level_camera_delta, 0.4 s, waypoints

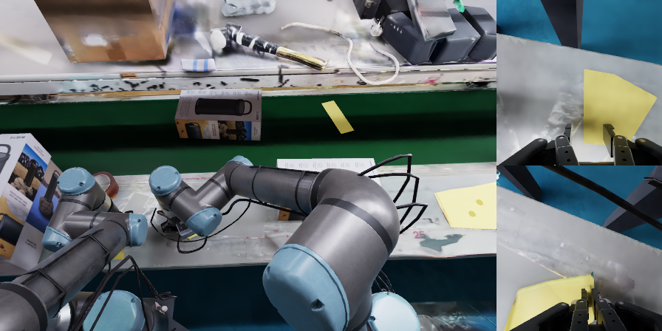R -200 932 377, 0 100 0, -90 0 -44, 9. L -418 938 377, 0 100 0, -97 0 -23, 44. Camera 972, 0 83 56, 100 0 0

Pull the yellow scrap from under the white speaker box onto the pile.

R500498501500500500535 L500500500500500500501
